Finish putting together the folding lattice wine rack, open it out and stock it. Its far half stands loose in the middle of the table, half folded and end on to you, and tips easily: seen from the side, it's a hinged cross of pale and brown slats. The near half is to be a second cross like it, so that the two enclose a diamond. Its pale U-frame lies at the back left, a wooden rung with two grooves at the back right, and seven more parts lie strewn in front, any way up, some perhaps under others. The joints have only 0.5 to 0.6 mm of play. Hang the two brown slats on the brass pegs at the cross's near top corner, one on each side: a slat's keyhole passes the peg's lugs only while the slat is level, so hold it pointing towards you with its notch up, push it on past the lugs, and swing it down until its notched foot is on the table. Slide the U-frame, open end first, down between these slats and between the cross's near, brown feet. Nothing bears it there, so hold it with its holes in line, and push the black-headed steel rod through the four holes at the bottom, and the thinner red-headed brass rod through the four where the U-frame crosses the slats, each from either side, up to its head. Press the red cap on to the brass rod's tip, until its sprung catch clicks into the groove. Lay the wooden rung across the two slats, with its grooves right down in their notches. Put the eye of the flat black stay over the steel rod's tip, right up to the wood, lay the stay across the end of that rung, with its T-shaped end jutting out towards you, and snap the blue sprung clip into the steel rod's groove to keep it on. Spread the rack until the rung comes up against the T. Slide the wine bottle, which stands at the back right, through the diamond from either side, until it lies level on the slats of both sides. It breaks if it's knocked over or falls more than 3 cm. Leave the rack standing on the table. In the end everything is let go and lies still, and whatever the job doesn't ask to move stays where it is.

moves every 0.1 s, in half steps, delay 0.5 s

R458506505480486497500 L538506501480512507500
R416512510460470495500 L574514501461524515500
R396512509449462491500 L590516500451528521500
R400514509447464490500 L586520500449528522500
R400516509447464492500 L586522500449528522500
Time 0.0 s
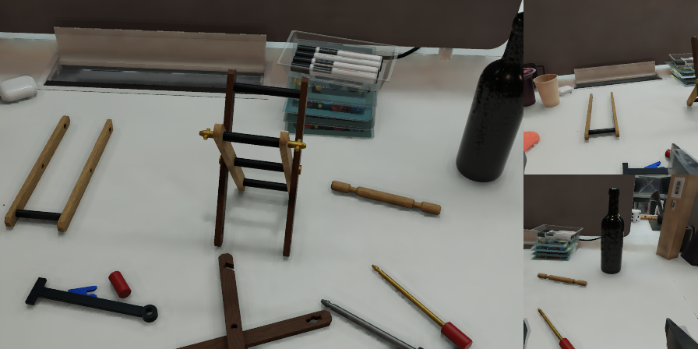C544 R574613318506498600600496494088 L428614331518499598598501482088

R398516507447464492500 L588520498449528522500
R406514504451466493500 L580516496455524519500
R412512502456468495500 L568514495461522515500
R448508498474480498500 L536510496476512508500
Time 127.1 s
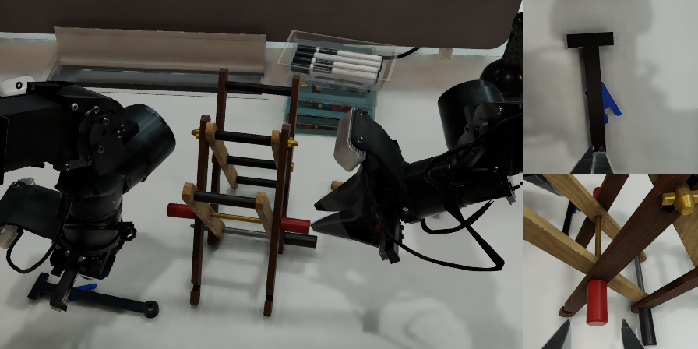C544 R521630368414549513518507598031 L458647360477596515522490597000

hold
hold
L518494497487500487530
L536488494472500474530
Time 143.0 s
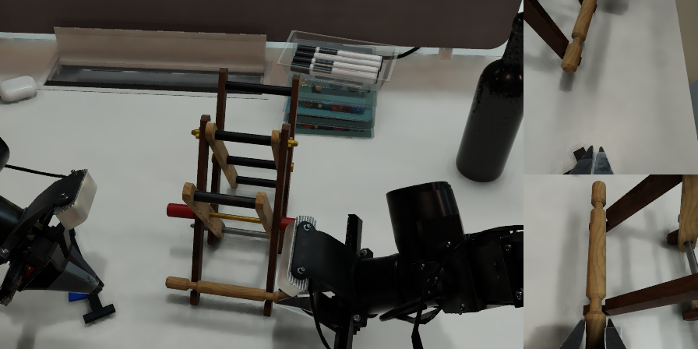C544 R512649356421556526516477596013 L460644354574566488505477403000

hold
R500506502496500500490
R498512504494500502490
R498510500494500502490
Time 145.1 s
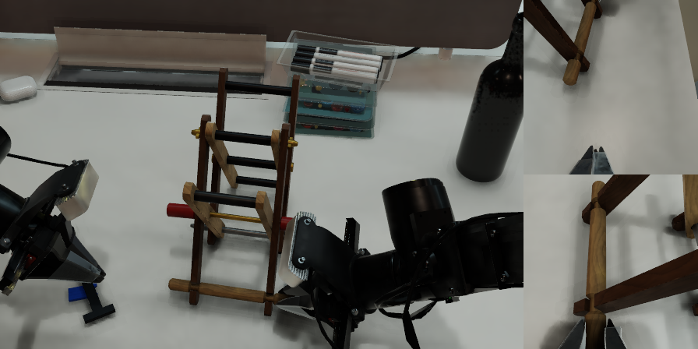C544 R512654358421557521516487598013 L460644355575565486501478402000

R524480492 L481510513448442554500
R531470490 L477510518454434555507
R531466490 L475508520460430555505
R517478489 L475508522466426554508
R503492492 L475508522472422552506
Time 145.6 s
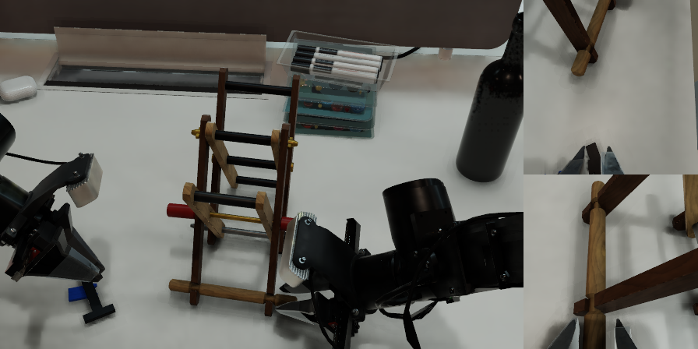C544 R512654358421557521516487598024 L459643356569571486517465408009

R498496494 L475508522479418550509
R496496496 L474506524485416549506
R496496496 L474504528493414545506
R496494496 L472502528501412542500
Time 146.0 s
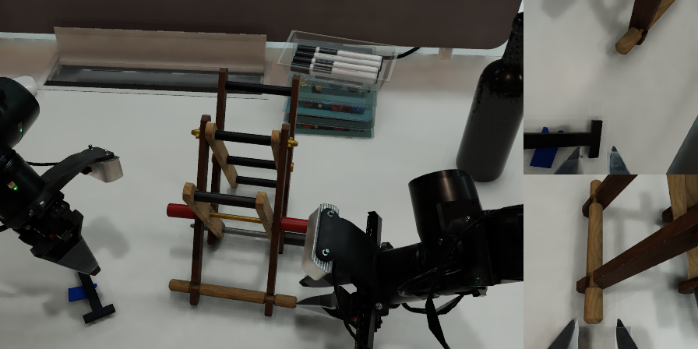C544 R518649357421557521517487598025 L457643359550586487561455435017

R498496498 L472502528507412540500
L474498530513414537500
L478496528516428529500
L478494528518440523500
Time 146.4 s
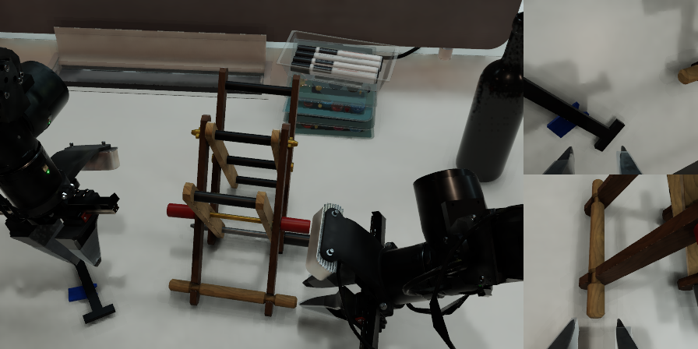C544 R519649356421558521517488598025 L455644362528596493593472479027

L481494521513464515500
L485494513509482509500
L489494509507494508500
L491494509507496508500
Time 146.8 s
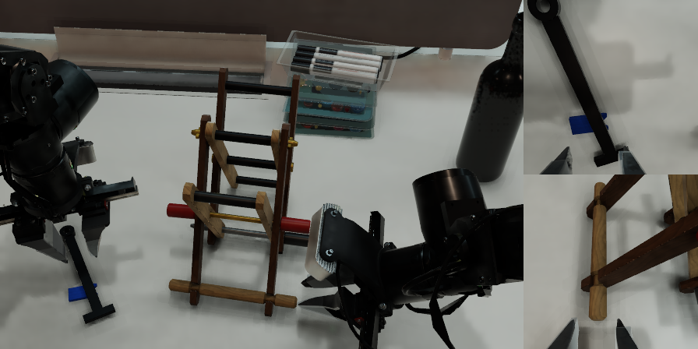C544 R518649356421557521517488598025 L454646365509600501597491522029

L491494509505496508500
L489492509504496506500
L492494507504498504500
L494496502
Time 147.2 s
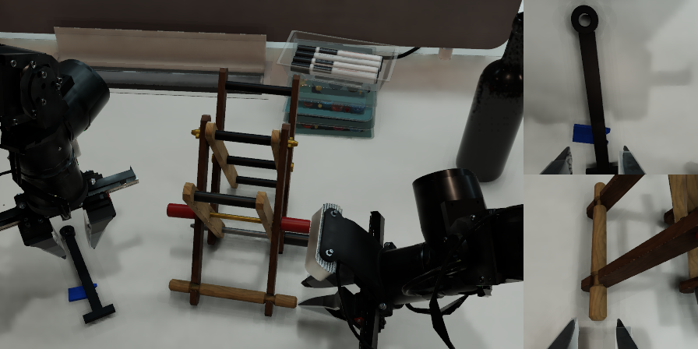C544 R518649356421557521516487598025 L453646367500600507589497545029

L496496502
hold
hold
hold
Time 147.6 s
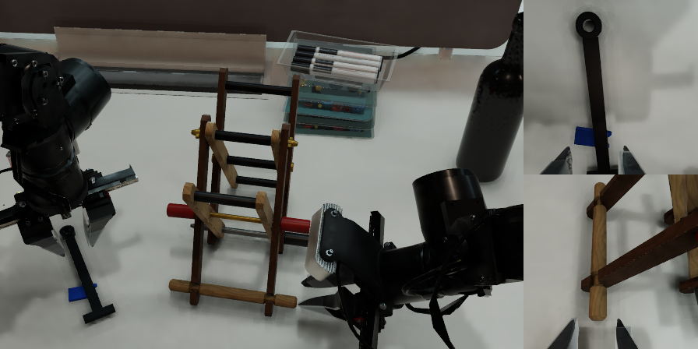C544 R518649356421557521516487598025 L452645368498600508589498546029

L500526500502500502500
L502554498504500504500
L502560500
L504548504
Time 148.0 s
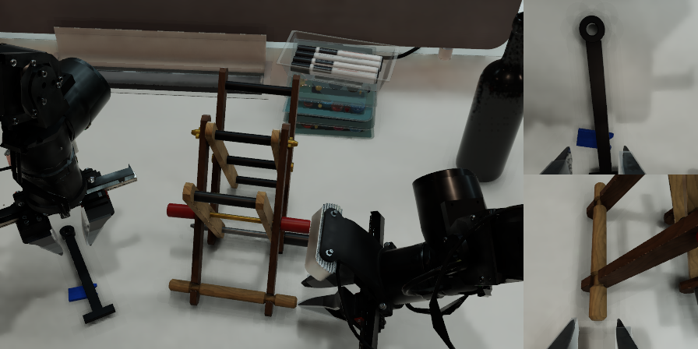C544 R518649356421557521516487598025 L452645368497600509589498546029

L502538506
L500536502
L500524500
L500514500
L500508500
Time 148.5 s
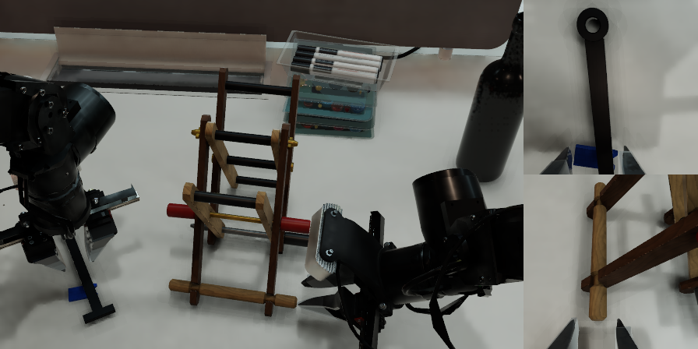C544 R518649356421557521516487598025 L452653367496599511589499546029

L500508500
L500508498498500502471
L500508498498500502471
L500504500498500500485
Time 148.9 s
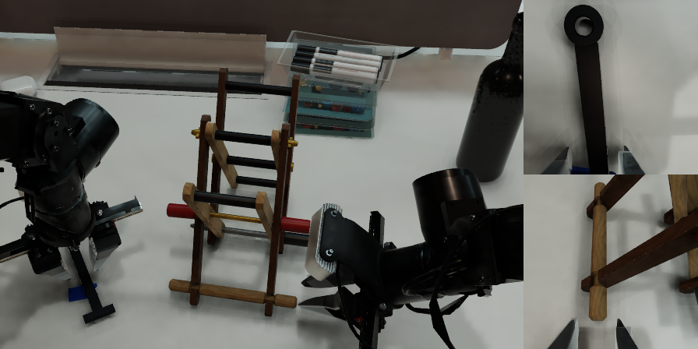C544 R518649356421557521516487598025 L452657368496599512589498546029

L502502500500500500490
L502502498500500500490
L500502498500500500490
L500486498
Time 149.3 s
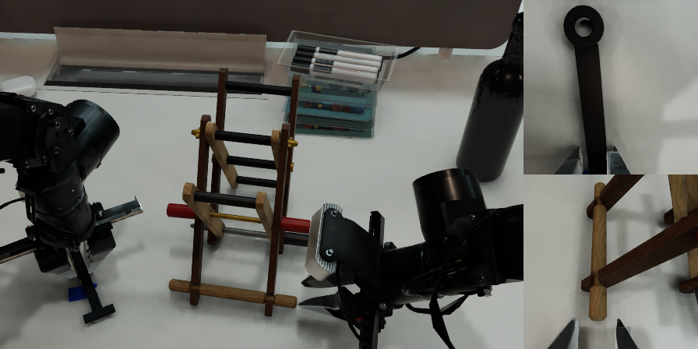C544 R518649356421557521516487598025 L452658368495599512589499546014

L500468498
L500444498
L500422500
L500442498
L500472494
L498492494
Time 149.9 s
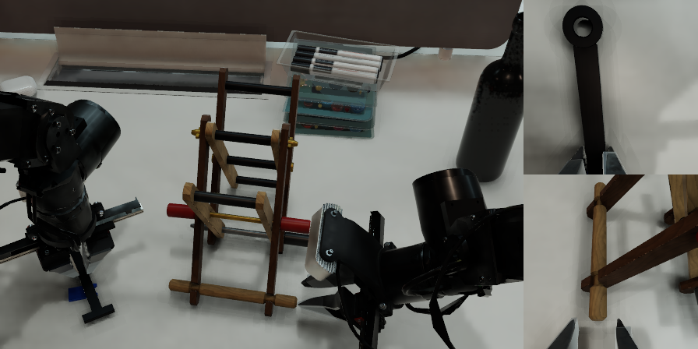C544 R518649356421557521516487598025 L452658368495599512589499546012

L500494498
L500494498
L500494498
L500494500
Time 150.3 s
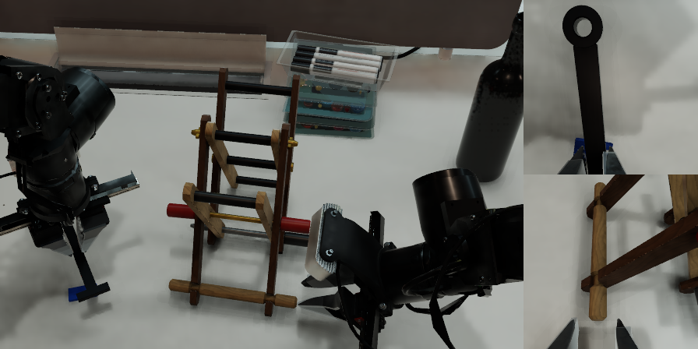C544 R518649356421557521516487598025 L452648368495599512589499546012

L500494500
L500496500
L500496502
hold
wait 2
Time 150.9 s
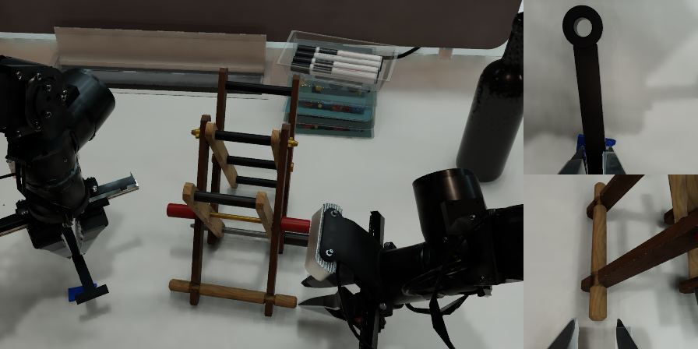C544 R518649356421557521516487598025 L452648368495599511589500546012

hold
L477510486
L454520471500502500490
L448524470
L463518483504504500490
L477520490504504500490
L485522491502506500490
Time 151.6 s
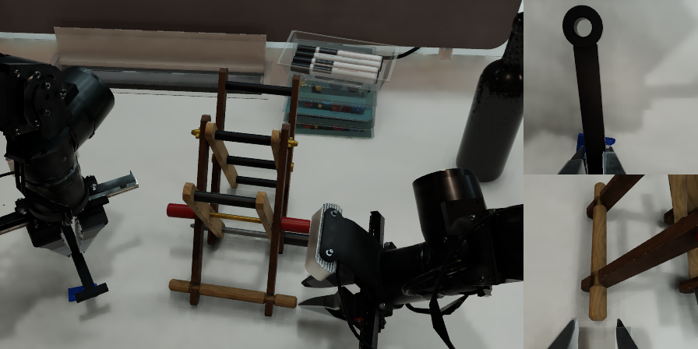C544 R518649356421557521516487598025 L451647367495599511589499546012

L483524491
L485520493
L488516495
L492514497
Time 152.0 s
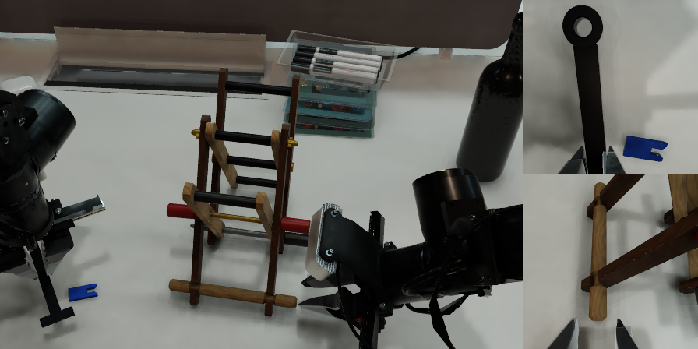C544 R518649356421557521516487598025 L443651362494599511588500547012

L496516498
L500516500
L502518500
L502518500
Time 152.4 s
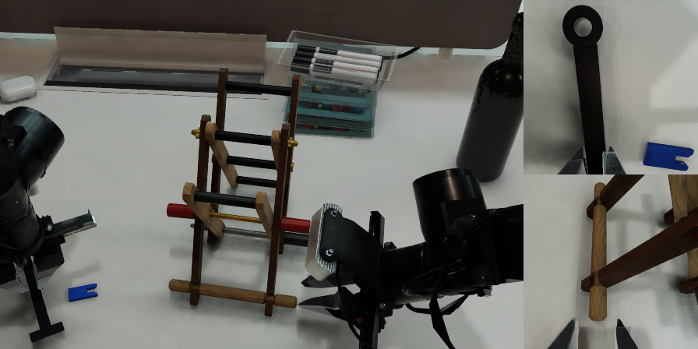C544 R518649356421557521516487598025 L440654360494599512589500545012

L502514500
L502510500
L502510498
L502510498
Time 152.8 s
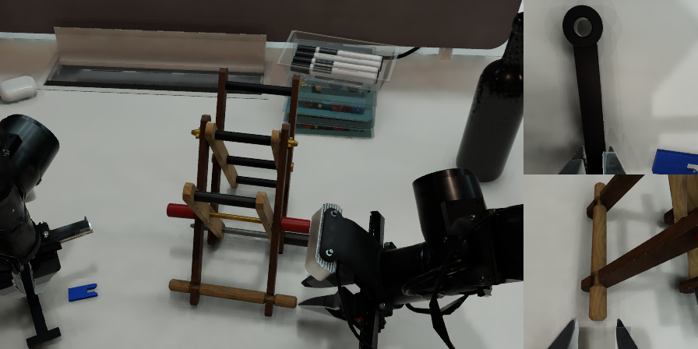C544 R518649356421557521516487598025 L439656359494599513589499545012

L502510498
L500506498
hold
hold
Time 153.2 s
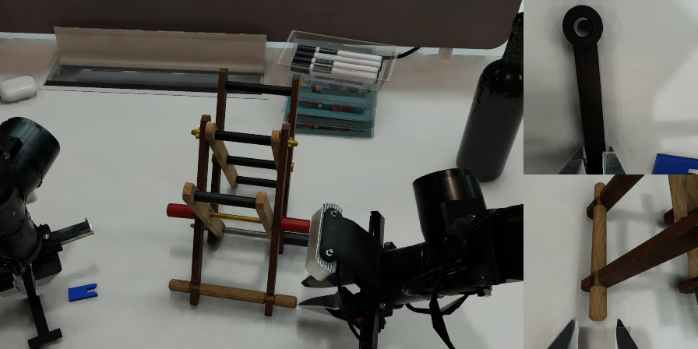C544 R518649356421557521516487598025 L439657359494599513589499545012

hold
hold
L500502500502500500516
L500500500502500500516
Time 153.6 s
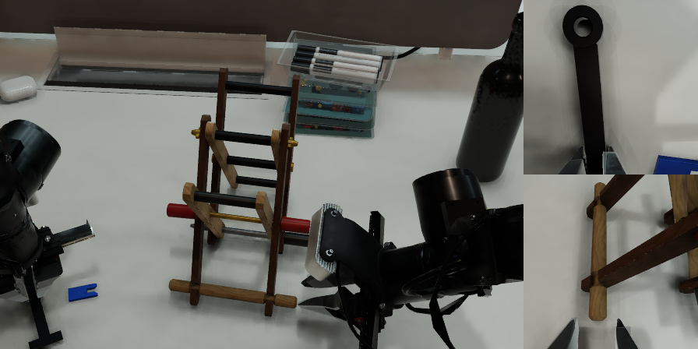C544 R518649356421557521516487598025 L439658359495599512590499544012

L500500500500500500512
hold
hold
hold
hold
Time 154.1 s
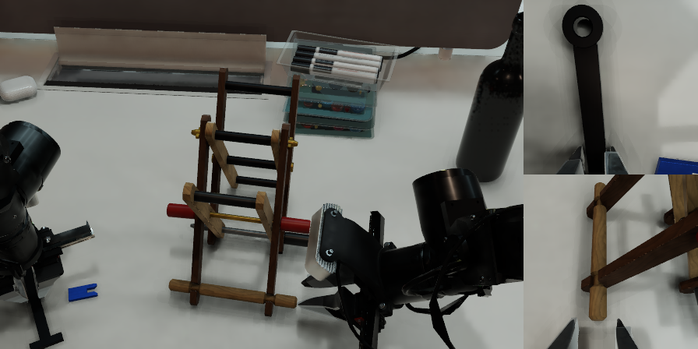C544 R518649356421557521516487598025 L439658359495599513590499544019

L502476498498504500500
L502454496498508500500
L509456485490538503500
L516472475482566507500
L520484467477582510500
L522488466477588510500
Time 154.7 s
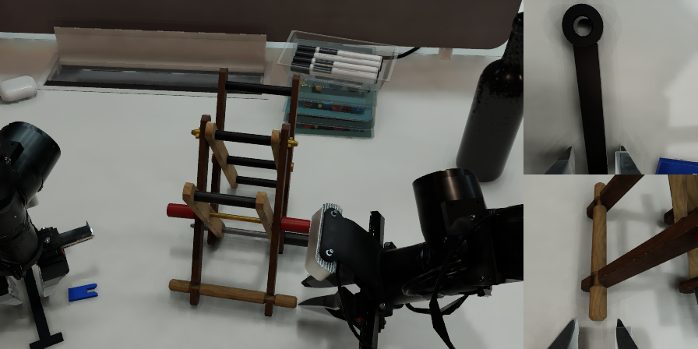C544 R518649356421557521516487598025 L439658359495599513590499544026

L520490467477588510500
L518490467477588510500
L518490467477588510500
L516488469477588512500
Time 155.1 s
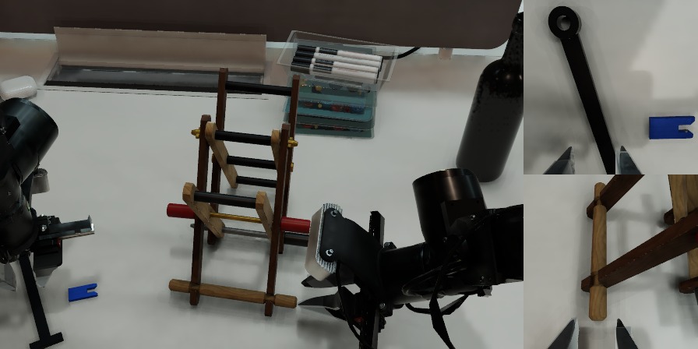C544 R518649356421557521516487598025 L440650357495600508598503519026

L514488471477588512500
L514488469477586510500
L508492473481570509500
L506494478484556507500
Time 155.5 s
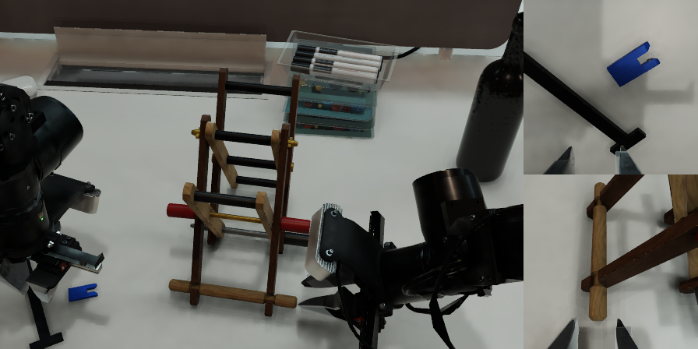C544 R518649356421557521516487598025 L443647352492600498593507464026

L501498490490532505500
L498500496496514502500
L496502498
L498502498
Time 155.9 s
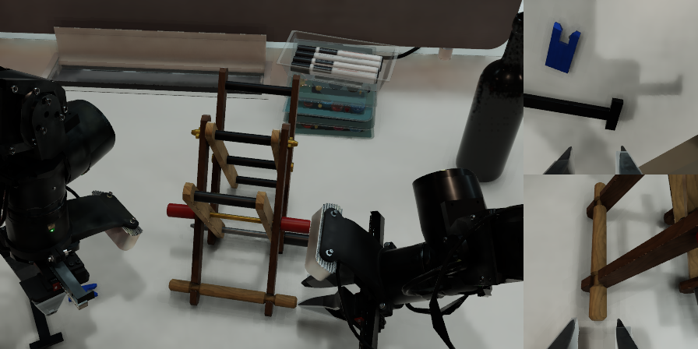C544 R518649356421557521516487598025 L446645347484598492562503421026

hold
hold
hold
L500524498
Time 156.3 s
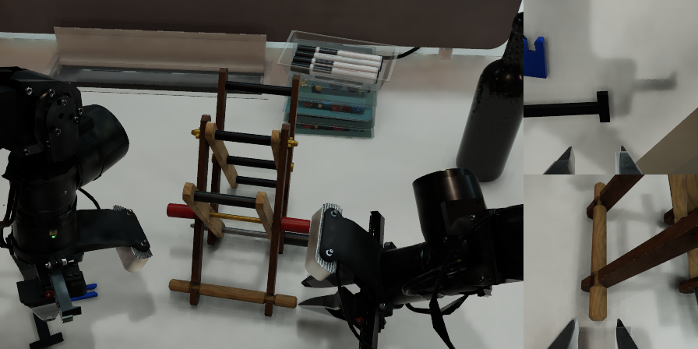C544 R518649356421557521516487598025 L447644346481598490546500411026

L500542498498500502500
L502540500
L502534502
L504528502
L502528502
L502518502
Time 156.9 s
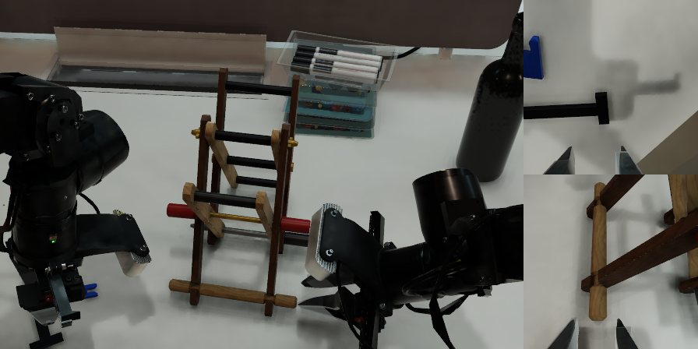C544 R518649356421557521516487598025 L446646345480597490545500411026

L502516502
L502516502
L502516502
L502516502
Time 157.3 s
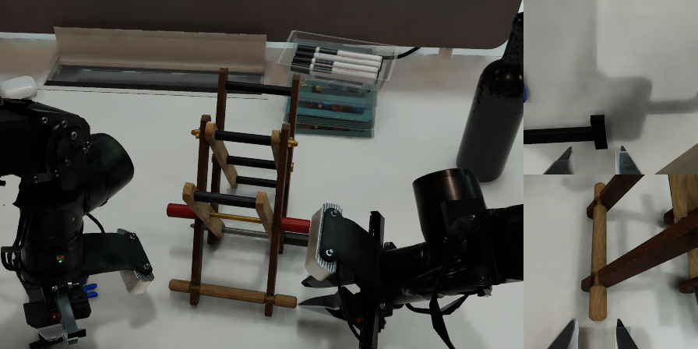C544 R518649356421557521516487598025 L446652345479597489545500411026

L502516500
L502514500
L502508502
L502504502
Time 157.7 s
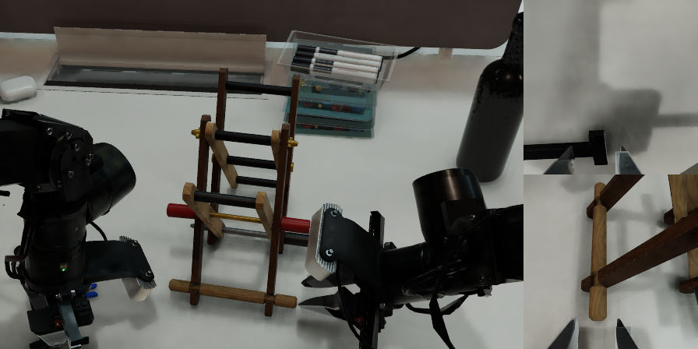C544 R518649356421557521516487598025 L446655345479597490545500411026

hold
hold
hold
hold
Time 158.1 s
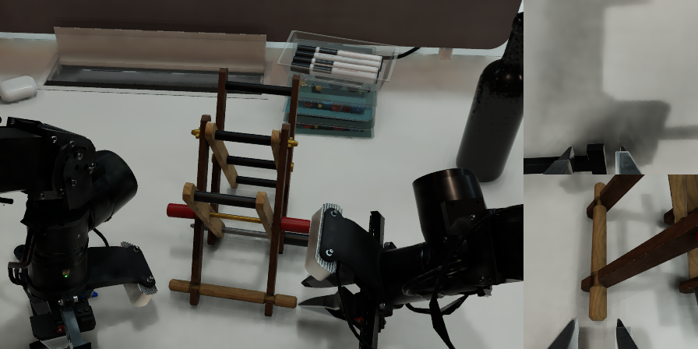C544 R518649356421557521516487598025 L446658345479597490545500411026

L500502500500500502474
L500502498500500502474
L500502498500500500488
L500502498500500500492
L500502498500500500492
L500502498500500500492
L500484498
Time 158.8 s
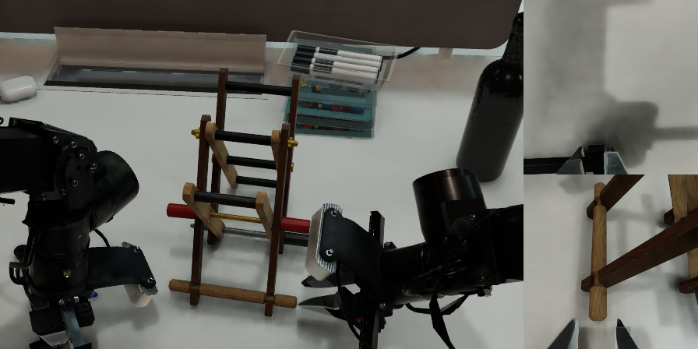C544 R518649356421557521516487598025 L446658346478597490544501410011

L500468498
L500442498
L502422500
L500444498
L500474496
L500490496
L500492498
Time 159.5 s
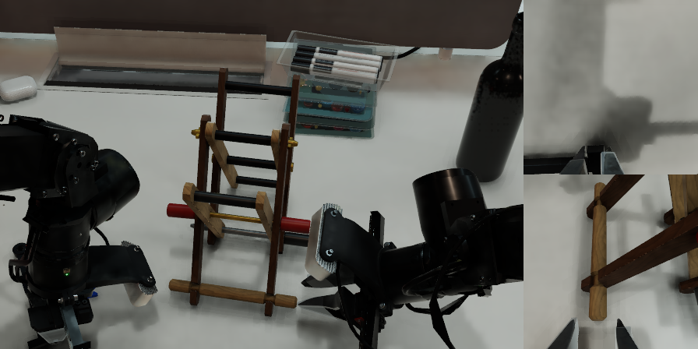C544 R518649356421557521516487598025 L446655346478597490544501410010

L500492500
L500492500
L500492500
L500494500
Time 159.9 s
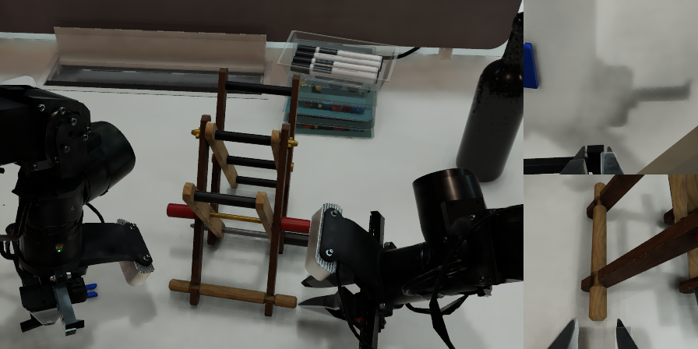C544 R518649356421557521516487598025 L446648346478597490544501410010

L502496502
hold
hold
hold
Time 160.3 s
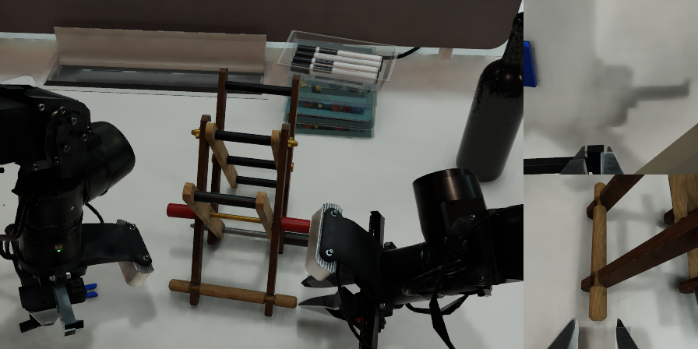C544 R518649356421557521516487598025 L446648345478597490544501410010

hold
R517498543512498497505 L512498503504510476492
R534496588526496492505 L527496508511520451492
R541504607532498494506 L537492517515526433492
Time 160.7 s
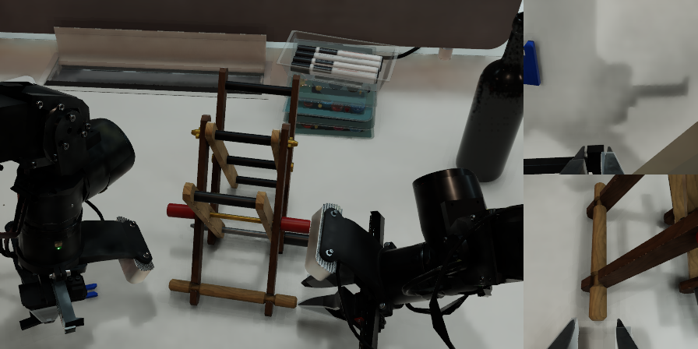C544 R518649356421557521516487598025 L447647346478597491544501410010

R539514604528500496500 L542492523515526431492
R503526570518498499500 L545492519511528429492
R471528542512496501500 L545492517509528427492
R469520518506496500500 L547488515507526425492
R485510509 L547486515505524425492
R503502508 L547488513499522426492
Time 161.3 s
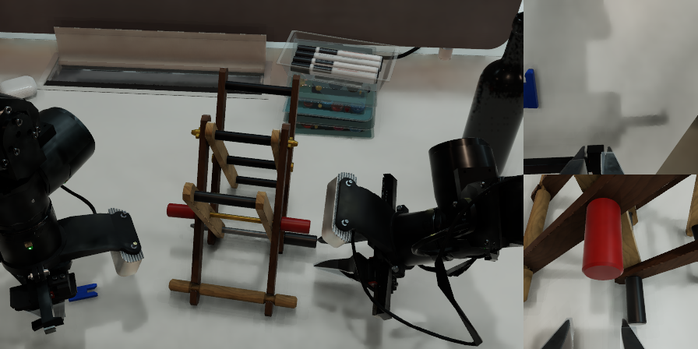C544 R524648372422556529515472595032 L450646346507600496535494407010

R505504508 L545488509497520424492
R502506506 L545482509493518422492
R502506504 L545476509491516422492
R502506504 L541476507489512427492
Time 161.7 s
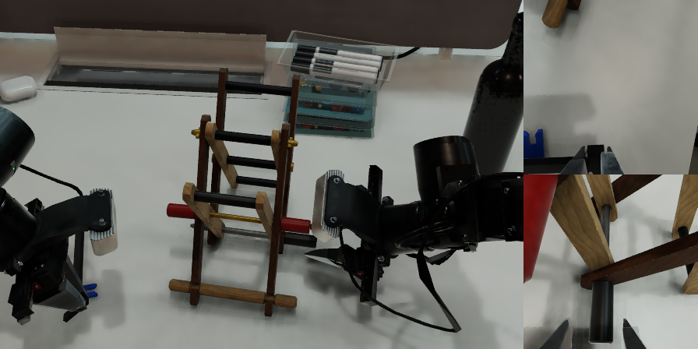C544 R521652379421554530512466593033 L457645349549587496518485403010

R502504502 L538476505485508433492
L540480499491504455492
L542482495496502472492
L530486500501500486492
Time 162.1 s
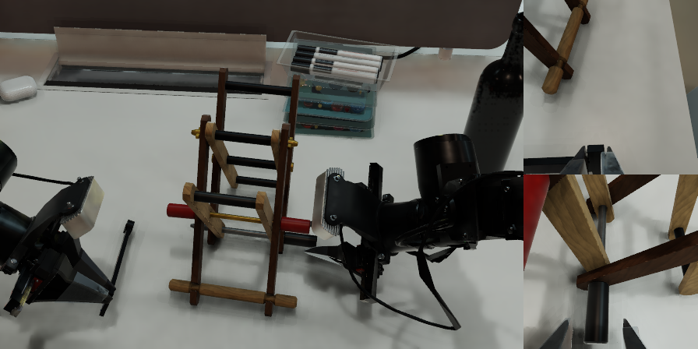C544 R521652380421553531513465593033 L464645351581557485499476403010

L512492503501498490492
L502496504500496494492
L500494504500496494492
L500494504500498494492
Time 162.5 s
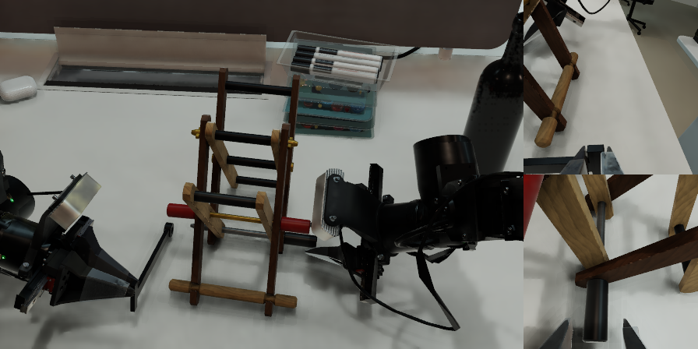C544 R522652380422554531513465593033 L471644352594527477486470406010

L502490504500498494492
L500492502
hold
hold
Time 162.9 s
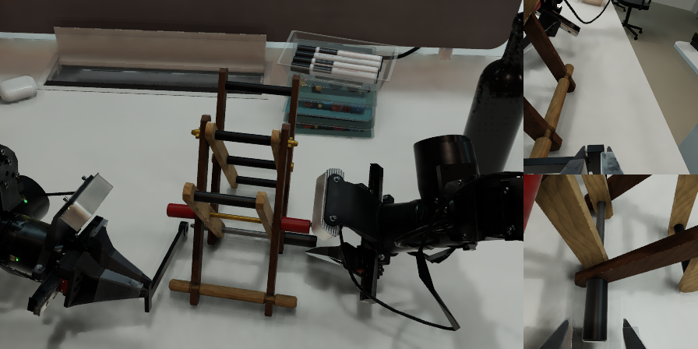C544 R522652380422554531513465593033 L474644351594525476484471406010

hold
hold
R494504502498502502500 L502502500
R490506503 L504502500
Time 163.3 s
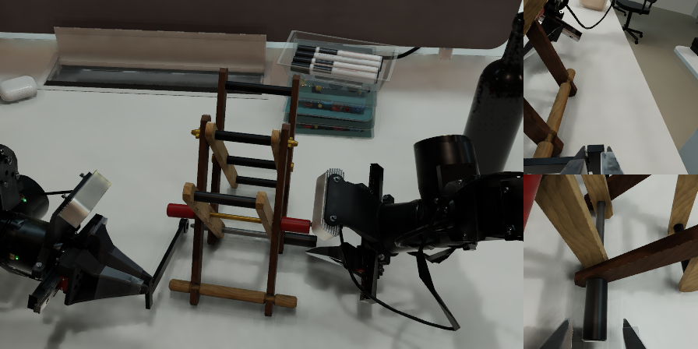C544 R522652380422554531513465593033 L474642352595523477484471406010

R488506503 L504502500
R486506503 L506502502
R486506503 L506500502
R490504505 L506500502
R494498504 L504498500
